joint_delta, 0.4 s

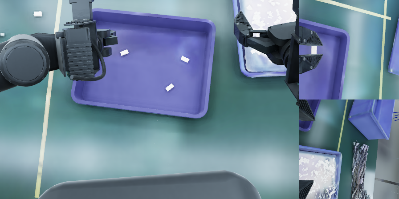R joints 0 -18 -8 -143 -48 82 -24, 480 -215 215, 81 14 -58, 17 -98 1, 108. L joints -63 49 -88 -111 118 14 66, 476 140 89, 50 -1 -86, 3 -100 3, 19. Camera 138 -17 853, 23 6 -97, 2 -100 -5

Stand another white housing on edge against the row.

L643669487471173317318481
